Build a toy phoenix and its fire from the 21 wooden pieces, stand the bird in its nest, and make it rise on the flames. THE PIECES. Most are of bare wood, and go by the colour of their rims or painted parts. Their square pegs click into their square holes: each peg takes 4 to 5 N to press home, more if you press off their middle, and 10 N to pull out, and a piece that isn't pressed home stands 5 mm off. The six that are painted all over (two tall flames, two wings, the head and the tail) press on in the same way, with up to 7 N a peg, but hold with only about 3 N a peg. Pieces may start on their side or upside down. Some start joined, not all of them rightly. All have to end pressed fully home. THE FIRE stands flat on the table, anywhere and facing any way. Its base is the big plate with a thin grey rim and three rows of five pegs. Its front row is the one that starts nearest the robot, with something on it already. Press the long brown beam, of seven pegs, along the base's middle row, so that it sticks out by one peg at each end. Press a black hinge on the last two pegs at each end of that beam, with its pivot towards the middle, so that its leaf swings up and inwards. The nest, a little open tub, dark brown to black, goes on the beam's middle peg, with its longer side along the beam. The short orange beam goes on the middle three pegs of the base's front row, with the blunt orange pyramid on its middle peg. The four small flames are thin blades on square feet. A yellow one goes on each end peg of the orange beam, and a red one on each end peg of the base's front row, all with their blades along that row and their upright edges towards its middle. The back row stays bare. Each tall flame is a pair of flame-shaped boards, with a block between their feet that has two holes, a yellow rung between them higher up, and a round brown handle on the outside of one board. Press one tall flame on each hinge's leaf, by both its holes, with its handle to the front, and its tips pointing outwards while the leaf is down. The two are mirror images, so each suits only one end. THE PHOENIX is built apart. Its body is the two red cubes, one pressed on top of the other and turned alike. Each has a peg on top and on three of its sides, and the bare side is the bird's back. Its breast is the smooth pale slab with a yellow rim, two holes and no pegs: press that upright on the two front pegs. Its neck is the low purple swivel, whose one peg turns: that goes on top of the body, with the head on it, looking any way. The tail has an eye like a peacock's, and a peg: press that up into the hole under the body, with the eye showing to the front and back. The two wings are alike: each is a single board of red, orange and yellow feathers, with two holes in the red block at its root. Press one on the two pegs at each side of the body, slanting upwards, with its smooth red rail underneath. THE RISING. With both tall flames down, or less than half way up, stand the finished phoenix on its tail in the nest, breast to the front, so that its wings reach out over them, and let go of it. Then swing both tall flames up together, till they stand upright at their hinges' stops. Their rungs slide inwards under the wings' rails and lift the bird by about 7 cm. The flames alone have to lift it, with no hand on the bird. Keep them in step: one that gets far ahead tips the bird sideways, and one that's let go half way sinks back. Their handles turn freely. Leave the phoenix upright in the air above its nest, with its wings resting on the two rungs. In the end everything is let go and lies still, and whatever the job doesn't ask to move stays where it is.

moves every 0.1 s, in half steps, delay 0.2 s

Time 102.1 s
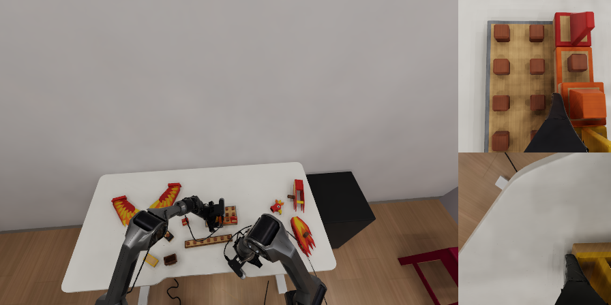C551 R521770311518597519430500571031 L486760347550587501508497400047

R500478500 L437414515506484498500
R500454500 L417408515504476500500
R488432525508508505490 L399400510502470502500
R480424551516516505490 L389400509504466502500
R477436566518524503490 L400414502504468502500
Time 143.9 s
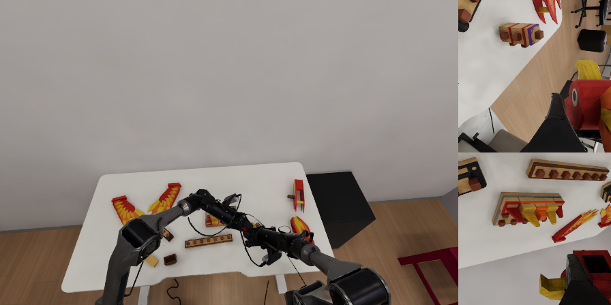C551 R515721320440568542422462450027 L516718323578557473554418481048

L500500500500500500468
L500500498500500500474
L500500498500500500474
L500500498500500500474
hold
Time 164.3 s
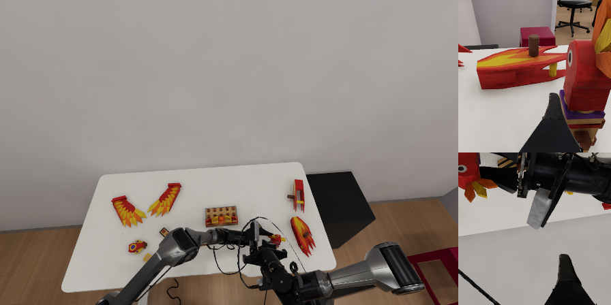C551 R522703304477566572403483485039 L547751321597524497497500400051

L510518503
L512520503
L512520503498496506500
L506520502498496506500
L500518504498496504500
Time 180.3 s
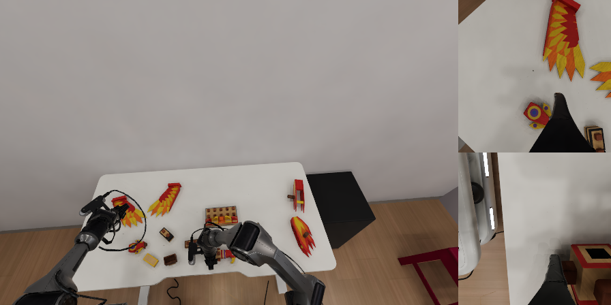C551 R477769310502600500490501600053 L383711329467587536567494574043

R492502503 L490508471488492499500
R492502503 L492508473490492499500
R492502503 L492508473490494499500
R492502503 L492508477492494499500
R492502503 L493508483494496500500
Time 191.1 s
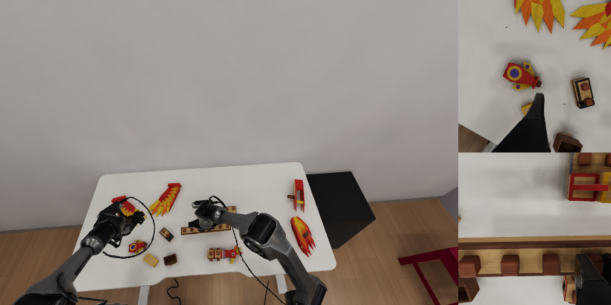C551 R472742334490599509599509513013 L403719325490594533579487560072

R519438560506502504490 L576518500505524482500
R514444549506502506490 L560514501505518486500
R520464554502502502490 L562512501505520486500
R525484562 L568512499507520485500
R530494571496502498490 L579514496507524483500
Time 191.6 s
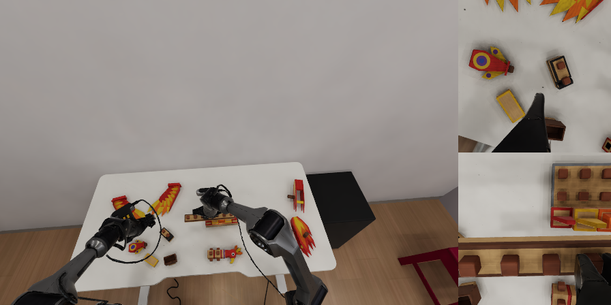C551 R476734345489599512599509512013 L414721325503593535585479549072

R528500552 L558510499507518487500
R527526538493502493490 L558510497509518487500
R526546530489500491490 L567510493509520487500
R526564530487500491490 L577512490511522485500
R519548520489498493490 L557508494509516489500
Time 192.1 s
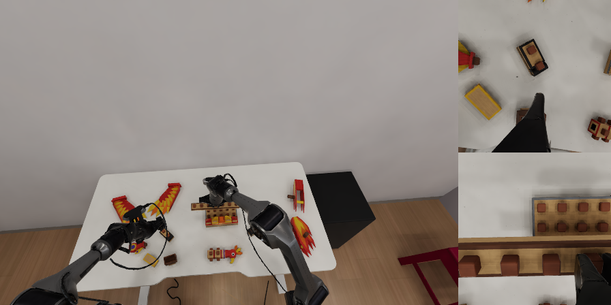C551 R482738357492599510599507509013 L427724324518591538588468535072

R517552507489498493490 L557512491511518491500
R512558497487498491490 L563516485515520491500
R509560493487498493490 L566518483515520493500
R507562489488498495490 L554528476514518499500
R501556484494498498490 L543538469515516507500
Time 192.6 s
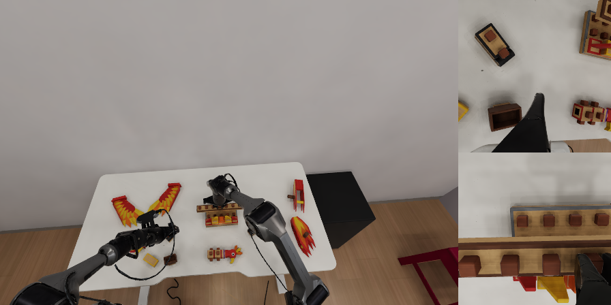C551 R486751360499600502600501509013 L440727321530587540590460519072

R497534490 L517554459512516521500
R496516494 L496562454508514531500
R496504496 L488542469504508524500
R496500496 L474540470500506530500
R498498496 L463546465495504536500
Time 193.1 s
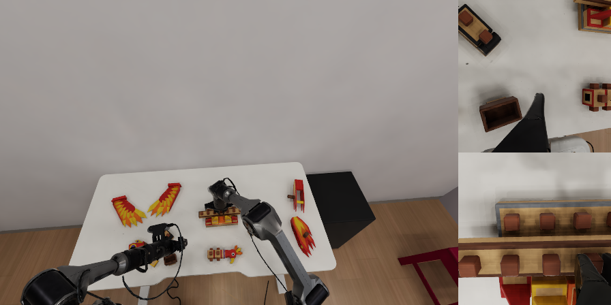C551 R487759358501600500600499510013 L445737312526587542595469505072

R498498496 L465542467495504532500
R498500496 L459544467491502533500
L458542469489502531500
L460540471490502529500
L466538475488498525500
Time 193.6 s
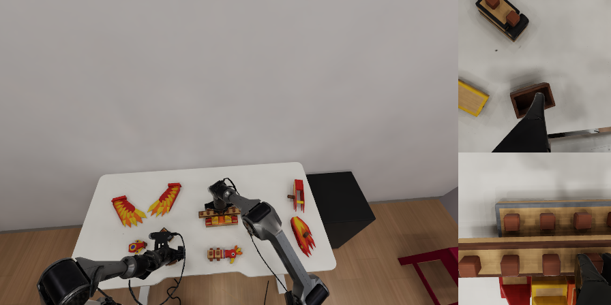C551 R487759358501600500600499510013 L439745307509592538599489503072

L473536484488496521500
L477532488489494517500
L484524495493494511500
L490516499495496508500
L494514504498484502500
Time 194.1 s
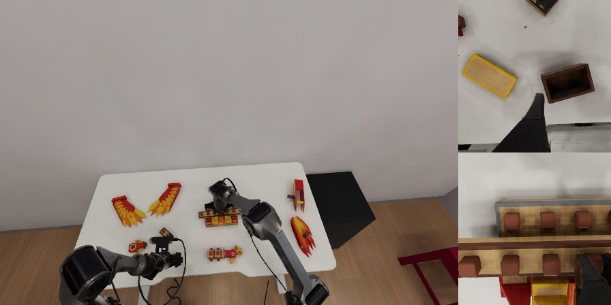C551 R487759358501600499600499509013 L433752303496596529600503504072

L495514508498470496500
L497510508498470496500
L497510508498466494500
L497514508498464494500
L498512506498466494500
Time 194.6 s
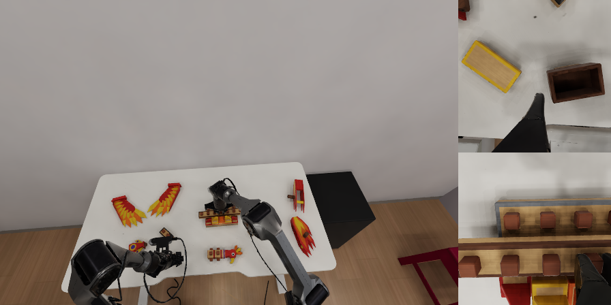C551 R487759358501600499600499509013 L433755303493596526599503516072

L498508504500478494500
L500502502500488496500
L500500502500492498500
hold
hold
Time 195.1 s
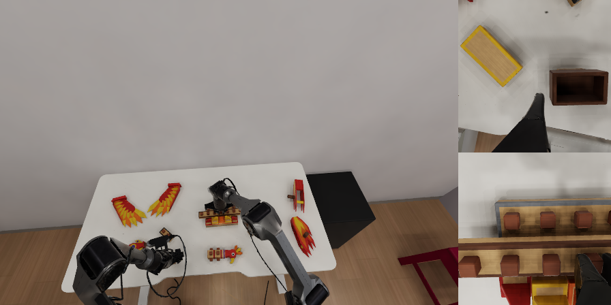C551 R487759358501600499600499509013 L432756304492597525595500530072

hold
hold
hold
hold
hold
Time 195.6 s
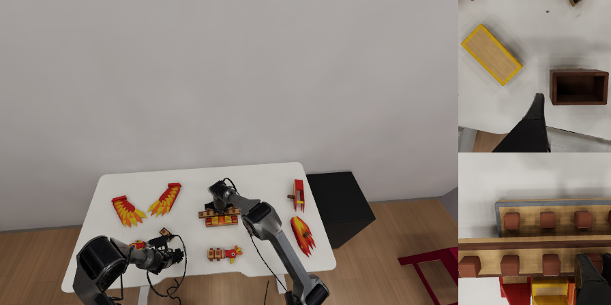C551 R487759358501600499600499509013 L433756304492597524595500531072

R498500494 L498516504
R497500488502500502490 L497528508
R497500490 L499524508
R494500494 L501522508
R494500498 L501522508
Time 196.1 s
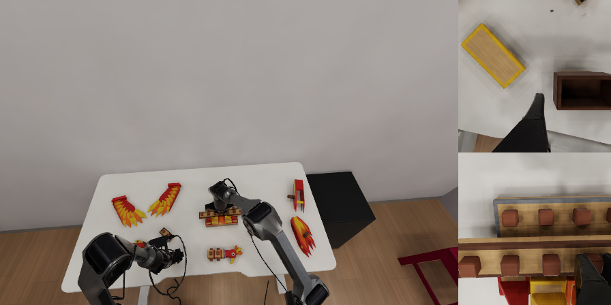C551 R488759357500600500600500510013 L432760304491597524595501531072

R496500498 L502522506502502498500
R496500496 L501518508
R496500496 L501516508
R496500498 L499510508
R498504498 L499504508
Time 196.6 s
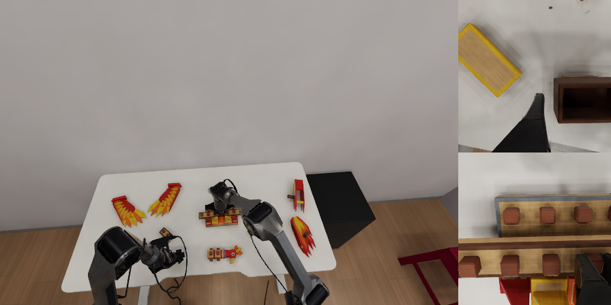C551 R487759356500600500600500510013 L432764305492597523595500530072

R500506496 L499500508
R502510496 L498498506
R502516496 L498498506
R502514496 L498498506
R502510496 L498498504
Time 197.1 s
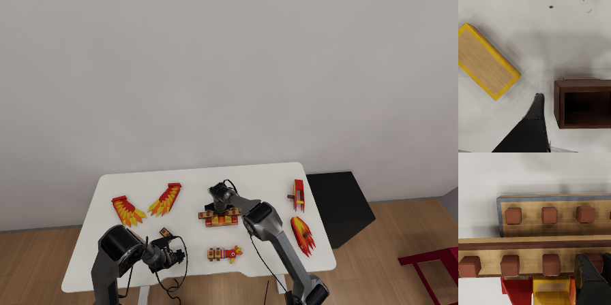C551 R487759356499600501600501510013 L432765305492597524595500531072

R502510496
R502510496
R502510496
R502510496
R502510498
R502508498
R502508498
R502508498
R502508498
R502506498
R502506498
R502506498
R502506498
R502504498
R502494500 L500500500500500500460
R502484502 L500500500500500500460
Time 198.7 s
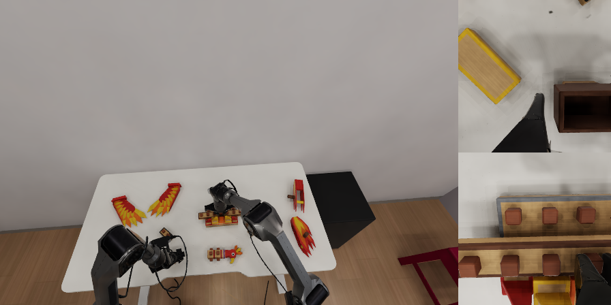C551 R487759356499600501600501510013 L432765306492597525595500531072

R502478502 L500500500500500500460
R502480502 L500500500500500500460
R502482502 L500500500500500500460
R502484502 L500500500500500500460
R500488502
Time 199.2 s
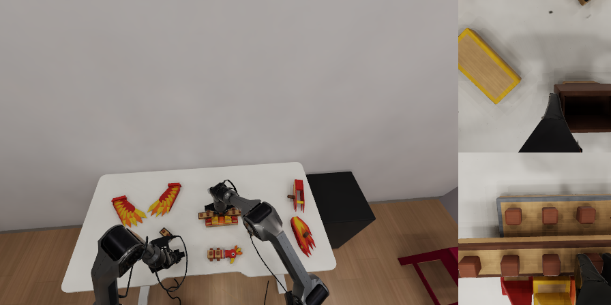C551 R487759356499600501600501510013 L432765306492597525595500531051

R500492502
R502494502
R502496500
R502502498
R502506498
R502506498
R502504498
R502504498
R502504498
R502504498
R502504498
R502504498
hold
R502494500
R502494500
R504518494498500498490
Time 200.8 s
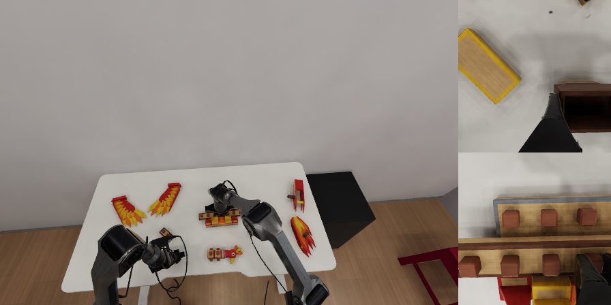C551 R487761356499600501600501510013 L432765306492597525595500531051

R507542491496500498490
R511558483492500495490
R518576475491500493490
R523590468489500491490
R527602462487500491490
R532612454489500489490
R536618451491500489490
R532608456491500493490
R500500500500500500490
R500500500500500500490
R507514493
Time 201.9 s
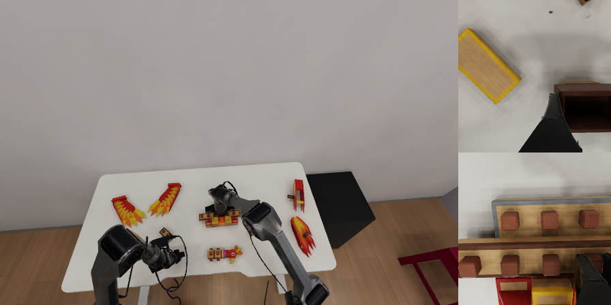C551 R487762356499600502600501510013 L432765306492597525595500531051

R507514491
R507512491
R509510491
R509510491
R511512491496500496515 L502484498
R513512493496500496515 L506466498
R515512493496500496512 L508450501502500496490
R521510494496500494500 L514446499505502492490
R521486494496500494500 L543442515510506481490
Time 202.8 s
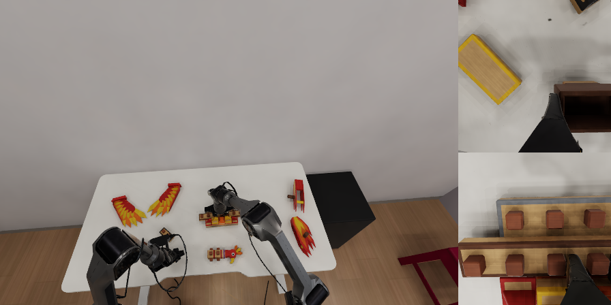C551 R486762356498600502600502510027 L432760307492596527595499532051

R521464492496500494500 L570438532516510471490
R528444498498502496500 L585444537515512467490
R536424505500504498500 L593450542513514467490
R535408513504506500500 L591454541511514469490
R527426518506506502500 L566468527506510478490
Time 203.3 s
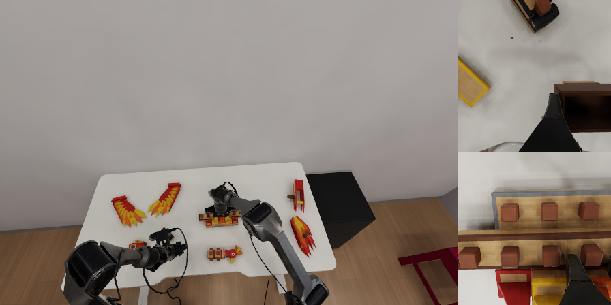C551 R489759354500600500600500509027 L442749313508593536594482528051

R540430521508508503500 L566468525506510480490
R555430520508512503500 L572466528506512478490
R568422524510514503500 L584460533506516476490
R554432524510512503500 L568468524504512480490
R556434523510512503500 L570468522502514480490
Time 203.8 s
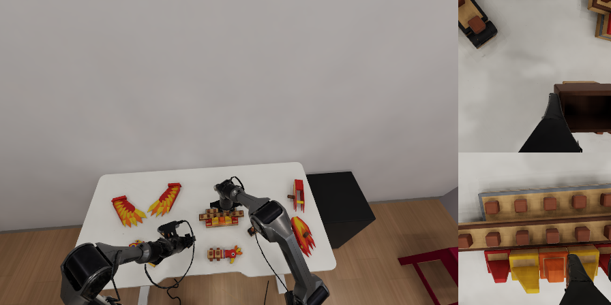C551 R497748355499600502600501503027 L454743320522589539592468521051

R565434519512514503500 L574466522502516480490
R575428518512516503500 L586462525502518478490
R559440521512514503500 L567472517499514484490
R561442517512514503500 L567474515497516488490
R567440509512514503500 L575472516497518488490
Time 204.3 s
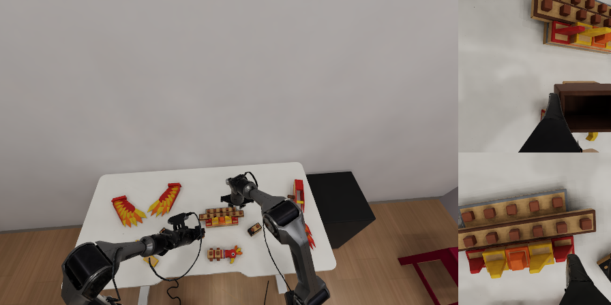C551 R508739357497600505600503494027 L466736326536585540589456513051

R580436506512516503500 L585466521495520486490
R563444509512514501500 L567472513495518490490
R564446503512514501500 L565476515493518493490
R570446498512516501500 L569478518492520497490
R579442492512518501500 L578474524492522497490
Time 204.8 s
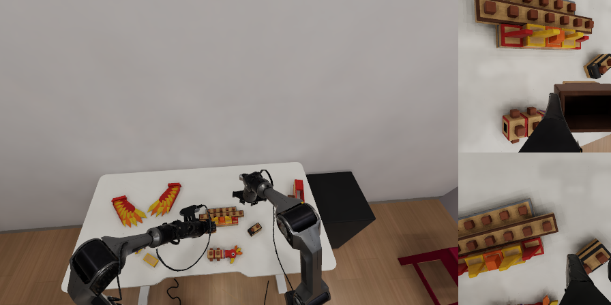C551 R520732357497600510599504484027 L479731330546582533586449506051

R566450499512516501500 L561482515494518500490
R565454493512516501500 L551492518494516506490
R571454486512516501500 L544500526491514511490
R582450478514518499500 L545502536491514517490
R563456487512514499500 L534502525493512515490
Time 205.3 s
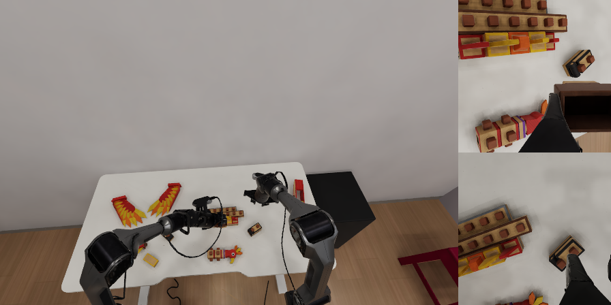C551 R533725353497599514596506474027 L490729336548584525587450499051

R562460481512516499500 L520508528495506518490
R566460473512518499500 L509516533496504522490
R579458464514520499500 L507520543498500528490
R562464477512516499500 L503516532498500522490
R560468473512516499500 L497518534500496524490
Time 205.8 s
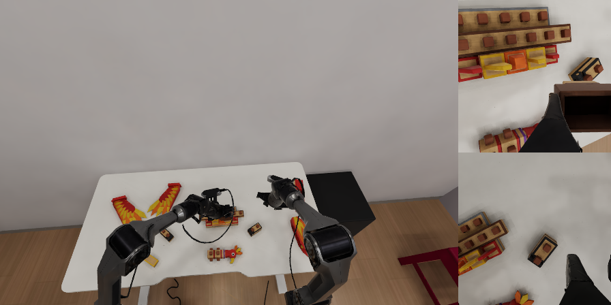C551 R546720346499598518592508463027 L493731345537591520593463497051

R563470463512518497500 L493522542502494526490
R563470461512518497500 L493522544504492526490
R557474462512516497500 L482532549506488531490
R551476466512516497500 L478538550505484535490
R538478477510510497500 L483528537506488527490
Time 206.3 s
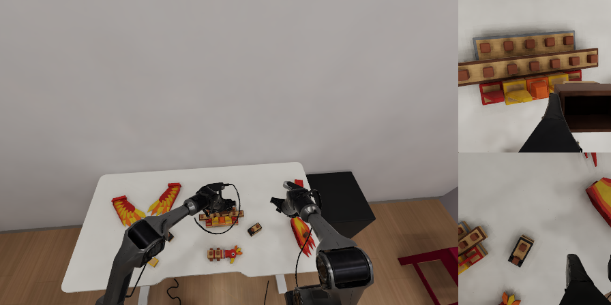C551 R557717338502597523587509452027 L491737354519595523598480502051

R523480492508506497500 L486534523502490522490
R514482501508502499500 L491534511501494518490
R512484505506502498500 L495536508501494516490
R510484505506502498500 L496534504501496514490
R508484505506502498500 L500520502501498510490
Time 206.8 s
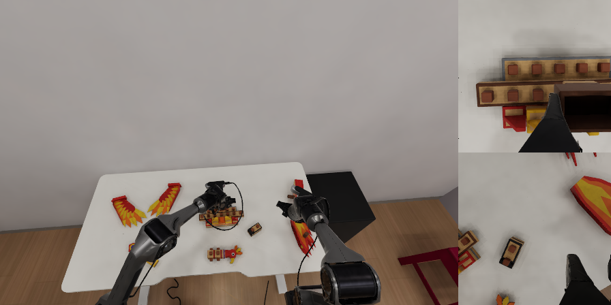C551 R560717335503597525585510449027 L486746360502597526600496509051

R506486504 L504514498
R506490502 L506510496
R504494502 L508510495
R502496502 L509514493
L509516493
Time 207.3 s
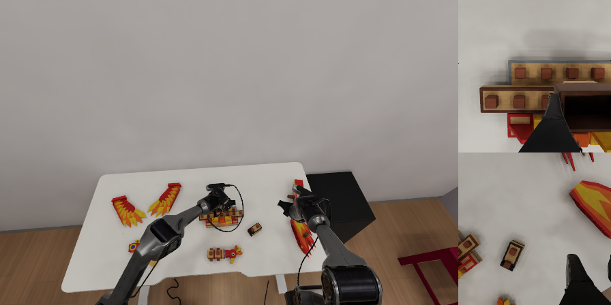C551 R561715335504596527585511449027 L485750360497596526599500511051

L509520491
L507516491
L507510493
L506504494
L506502494
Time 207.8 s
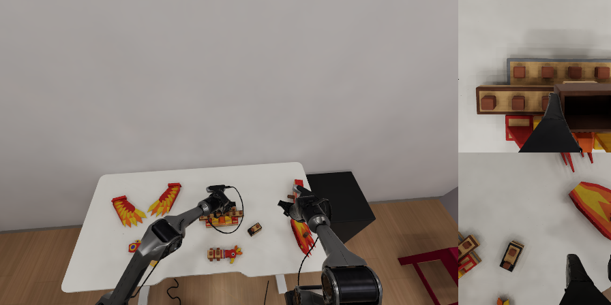C551 R561715335504596527585511449027 L485752360497596526599500511051

L506502494
L506502494
L506500494
L504500496
hold
hold
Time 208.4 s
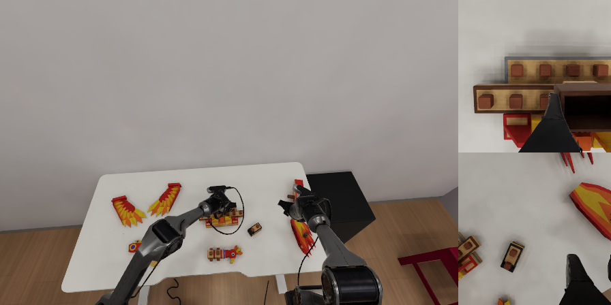C551 R561715335504596527585511449027 L486753359497596526600500510051

hold
L500502494
L503502488498500500490
L503502486
L505496492
L504494496
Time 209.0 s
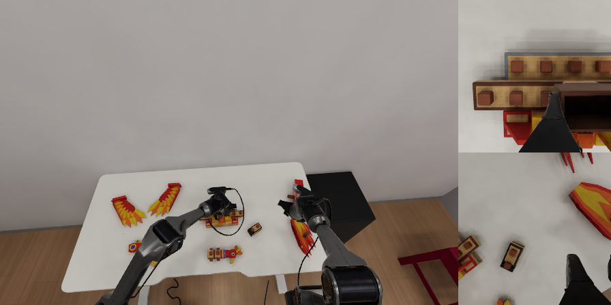C551 R561715335504596527585511449027 L486754358497597526600501510051

L502494498
L502494498
L502496498
L500500498
L500504498
L500510500
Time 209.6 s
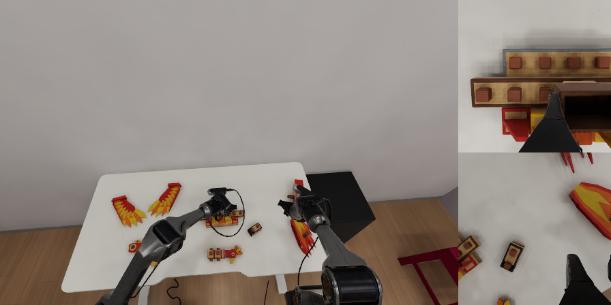C551 R561715335504596527585511449027 L487754357497597526600501509051

L500510500
L500508500
L500508498
L500506498
L500506500
L500506498
L500506498
L500506498
L500506500
hold
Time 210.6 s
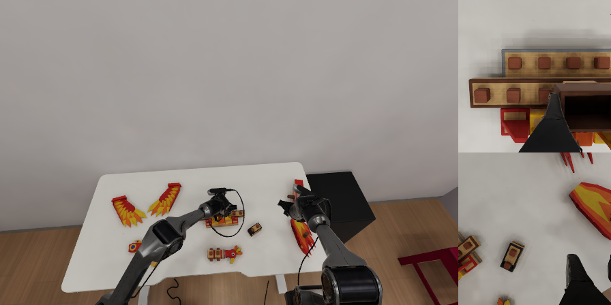C551 R561715335504596527585511449027 L487754357497597526600500510051

hold
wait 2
L493520491494498504490
L485542481492498505490
L478556470485498509490
L471568462483496511490
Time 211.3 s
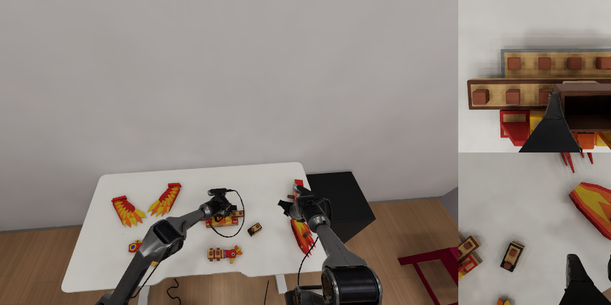C551 R561715335504596527585511449027 L487755357497597526600500510051

L462580447483496515490
L457588436485496517490
L459584439484496519490
L462582443483496517490
L460584447469496516490
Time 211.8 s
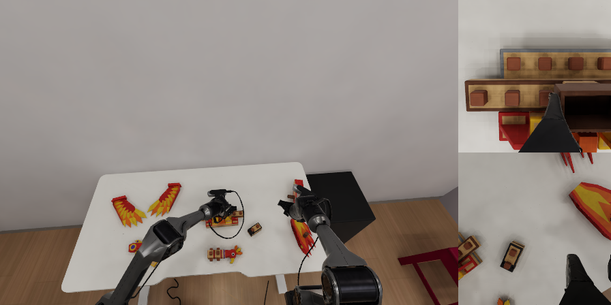C551 R561715335504596527585511449027 L487756357498596528599500510051

L460584449459494515490
L458586446459494515490
L458586445465494515490
L476550468487498509490
L493518491504500504490
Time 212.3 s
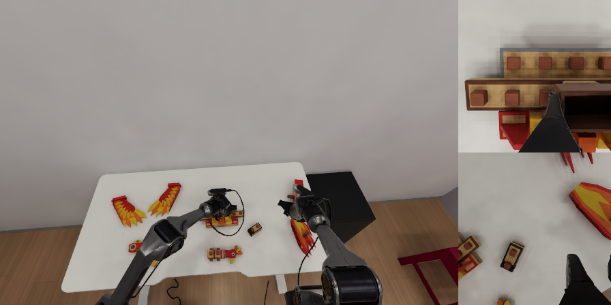C551 R561715335504596527585511449027 L487756357498597522600500510051

L496508498506500502490
L498502500504500502490
L496506498
L496506498
L496506498
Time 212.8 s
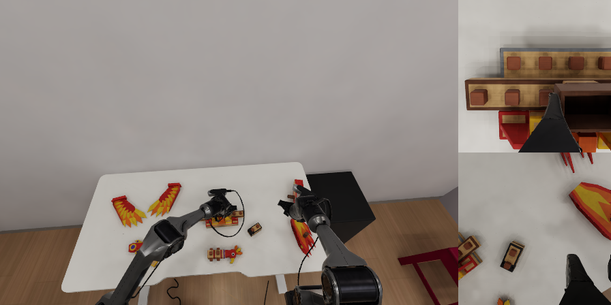C551 R561715335504596527585511449027 L487756357497597525599500510051

L496506498
L496506498
L496506498
L496506498
L496506498
L496506498
L496506498
L498504498
L498504498
R486512505496486498540 L498502500500500502518
R471524510494472494540 L498502502500500502518
R461534515493460493540 L498500502502500502515
R456540519491454493522 L502488506
R454540522493452493509 L506458502
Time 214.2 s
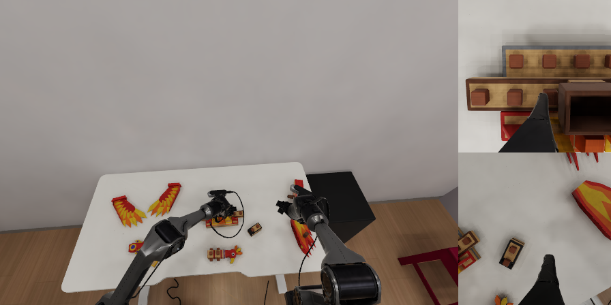C551 R558717336503597525590508457074 L486759356495597523599503510068

R450542522493452493500 L510436499
R450542518494454496500 L500410498504496494500
R453540516494456496500 L488394503507494493500
R463530513496468498500 L486410505506494494500
R465528511496472500500 L465422513504490494500
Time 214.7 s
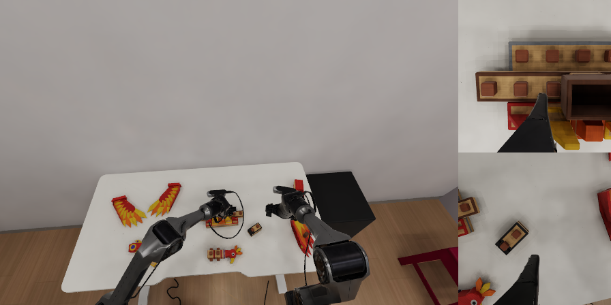C551 R550725339501598519599501488083 L485751355495597525599502510068

R465530509496472500500 L444432522504486494500
R463534507494470500500 L428430526504482494500
R471524506496480500500 L448442524504486494500
R471524506496480500500 L448444522506486494500
R469528506496476500500 L442444517506486494500
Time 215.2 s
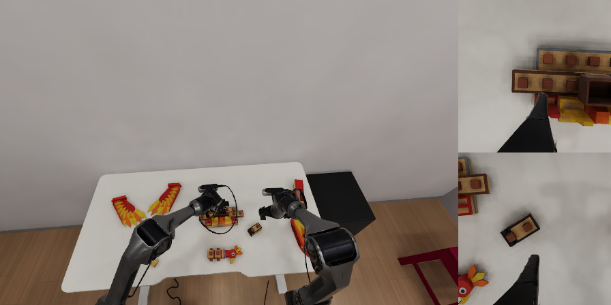C551 R544730340500599515600499507083 L474742357494596526598502517068

R463536505496470498500 L428440520507484493500
R472528504498478500500 L448448522506486494500
R472528502496478500500 L446448522509486493500
R470532502496476500500 L441448515509486493500
R464538501494472500500 L427444514508484495500
